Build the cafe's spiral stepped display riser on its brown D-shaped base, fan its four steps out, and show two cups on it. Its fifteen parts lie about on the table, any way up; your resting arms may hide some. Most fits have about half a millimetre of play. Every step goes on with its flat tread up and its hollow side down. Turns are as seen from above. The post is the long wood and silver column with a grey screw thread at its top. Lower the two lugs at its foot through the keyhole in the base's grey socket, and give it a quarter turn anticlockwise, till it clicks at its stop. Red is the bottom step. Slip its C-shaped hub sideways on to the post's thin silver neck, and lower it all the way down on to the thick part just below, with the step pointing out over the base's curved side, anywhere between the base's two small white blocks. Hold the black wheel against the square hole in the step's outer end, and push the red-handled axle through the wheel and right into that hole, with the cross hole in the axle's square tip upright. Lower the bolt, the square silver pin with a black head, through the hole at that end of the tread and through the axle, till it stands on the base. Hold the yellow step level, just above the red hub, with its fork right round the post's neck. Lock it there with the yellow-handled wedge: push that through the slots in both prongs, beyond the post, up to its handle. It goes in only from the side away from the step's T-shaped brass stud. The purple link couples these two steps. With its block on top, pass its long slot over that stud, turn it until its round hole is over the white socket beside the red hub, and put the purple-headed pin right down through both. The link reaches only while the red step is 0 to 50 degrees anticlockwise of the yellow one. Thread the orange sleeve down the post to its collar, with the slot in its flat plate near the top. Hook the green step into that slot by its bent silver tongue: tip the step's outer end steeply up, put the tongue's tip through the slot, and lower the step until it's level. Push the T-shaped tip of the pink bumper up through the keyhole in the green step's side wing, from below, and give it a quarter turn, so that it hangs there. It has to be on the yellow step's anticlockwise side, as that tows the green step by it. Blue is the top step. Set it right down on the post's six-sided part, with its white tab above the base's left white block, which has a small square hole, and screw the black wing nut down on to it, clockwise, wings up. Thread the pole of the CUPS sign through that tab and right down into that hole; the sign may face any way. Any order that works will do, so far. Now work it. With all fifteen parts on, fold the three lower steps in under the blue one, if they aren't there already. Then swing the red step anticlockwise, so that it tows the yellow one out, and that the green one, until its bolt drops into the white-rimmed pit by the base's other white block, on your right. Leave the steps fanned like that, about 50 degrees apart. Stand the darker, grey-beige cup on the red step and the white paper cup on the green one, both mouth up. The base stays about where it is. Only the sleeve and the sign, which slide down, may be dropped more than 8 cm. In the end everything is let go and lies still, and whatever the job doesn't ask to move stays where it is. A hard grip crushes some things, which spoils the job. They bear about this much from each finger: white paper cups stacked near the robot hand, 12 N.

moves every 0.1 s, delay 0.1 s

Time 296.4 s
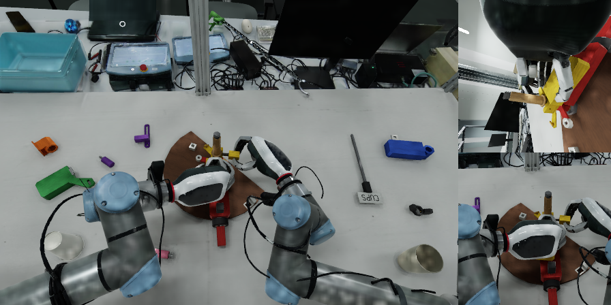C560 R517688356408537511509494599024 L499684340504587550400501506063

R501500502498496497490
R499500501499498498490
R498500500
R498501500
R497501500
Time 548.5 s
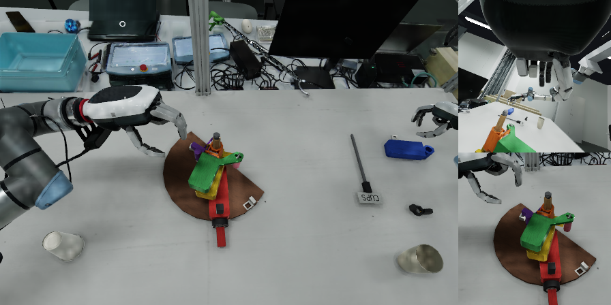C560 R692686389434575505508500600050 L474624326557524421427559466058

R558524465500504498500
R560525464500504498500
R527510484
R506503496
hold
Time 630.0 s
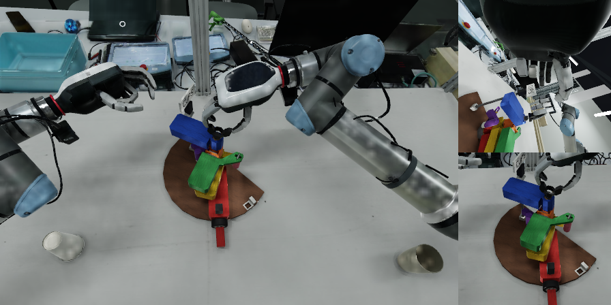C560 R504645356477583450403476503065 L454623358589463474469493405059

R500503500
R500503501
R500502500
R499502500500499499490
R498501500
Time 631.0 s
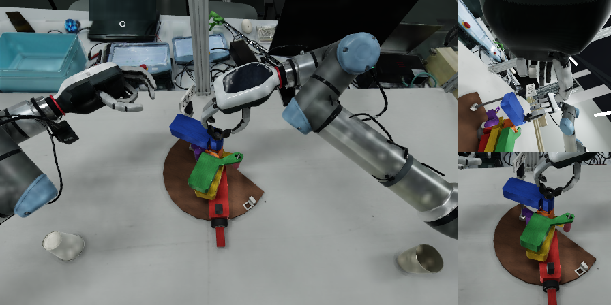C560 R504646356480584449402479503065 L454623358589463474469493405059

R497499500
R497498501500500496490
R497498500500500494490
R497498500500500494490
R497498501500500493490
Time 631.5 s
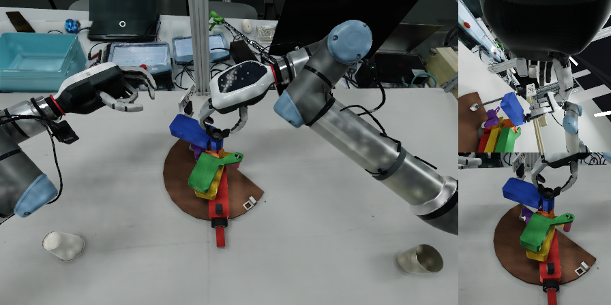C560 R503646356486585449401485503065 L454623358589463474469493405059

R497498501500500493490
R498498501500499493490
R498498501500499494490
R498498501500500492490
R498498501500500494490
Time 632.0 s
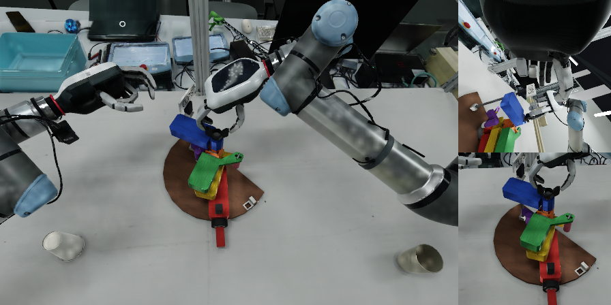C560 R502646356495586449400496503065 L454623358589463474469493405059

R499498500500500496490
R500500500
hold
R500501500
R501502500
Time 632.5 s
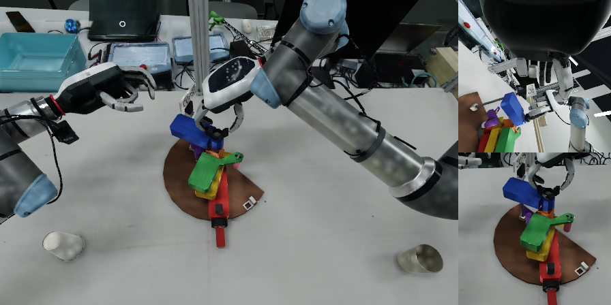C560 R501646356499586449400500503065 L454623358589463474469493405059

R501502500
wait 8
R501502500500506500490
R502502499500512500490
R502502498500517500490
R502502498500517500490
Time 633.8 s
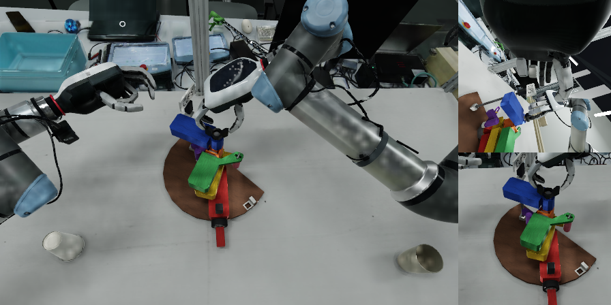C560 R502646356494586449401500512065 L454623358589463474469493405059

R501502498500517500490
R502502498500517500490
R502502498499517500490
R502502498499517500490
R501502498499517499490
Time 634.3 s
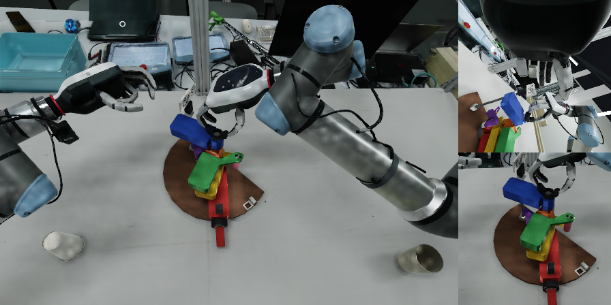C560 R502647356480586453407500538065 L454623358589463474469493405059

R501502498500517499490
R501502498500517499490
R502502498500517500490
R502502498500517500490
R502502498500517500490
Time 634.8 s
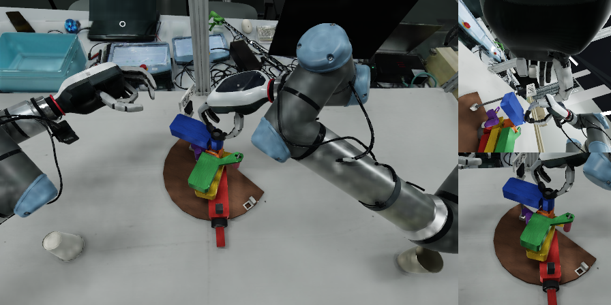C560 R502647355469586460421500561065 L454623358589463474469493405059

R501502497499517500490
R501501497499517500490
R501502497499517500490
R500502497500517500490
R499501497500516500490
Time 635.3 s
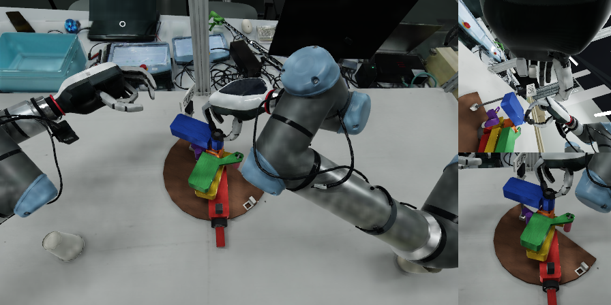C560 R503647355459586470440500580065 L454623358589463474469493405059

R500501497500516499490
R500501497499517499490
R499501497499517500490
R499501497499511500490
R499501498500504500490
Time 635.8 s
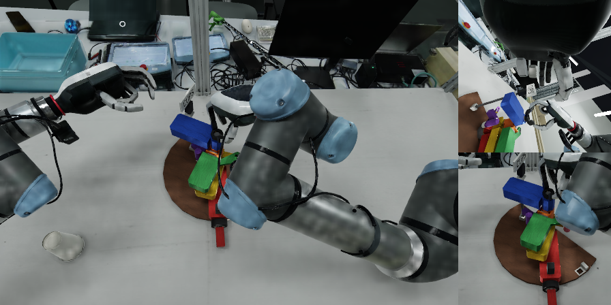C560 R502647354453586481463500593065 L454623358589463474469493405059

hold
hold
hold
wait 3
R501501499500506500490
R501502499500512500490
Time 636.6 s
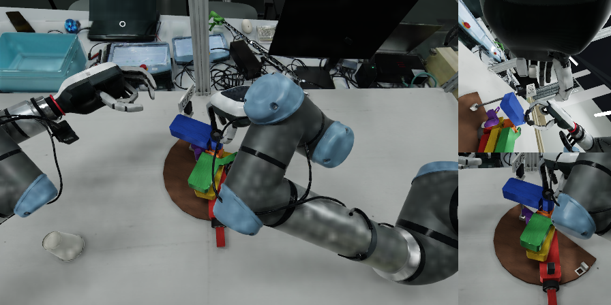C560 R502647354452586482465500594065 L454623358589463474469493405059

R500501498499517500490
R499501497499517500490
R499501497499517500490
R498501497500517500490
R498501498500517499490
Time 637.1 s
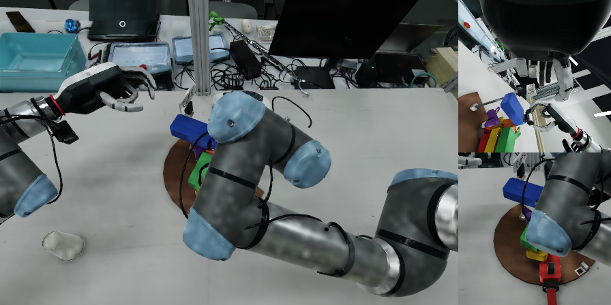C560 R503647354449586495489500599065 L454623358589463474469493405059

R498501497500517499490
R499501498499517500490
R498501497499517500490
R498501498499517500490
R498501497500516500490
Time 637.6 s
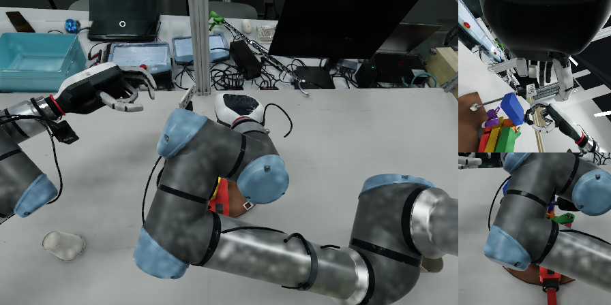C560 R502647353450586508516500599065 L454623358589463474469493405059

R498501498500516500490
R498501497500516500490
R497501498499517500490
R498501497499517501490
R497501498499517500490
